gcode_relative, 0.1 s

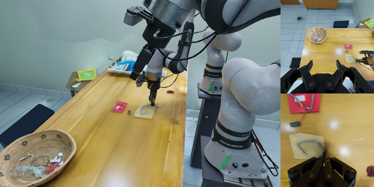R 354 -26 18, 1 0 -100, -4 -100 0, 4. L 345 365 386, 46 0 -89, 2 -100 1, 89. Camera 203 850 603, 22 -84 -50, -97 -25 0

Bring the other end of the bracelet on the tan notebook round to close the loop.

T1 G91 G1 X-0.7 Y4.4 Z-0.1 A0.1 B0.0 C-6.1 S0.0
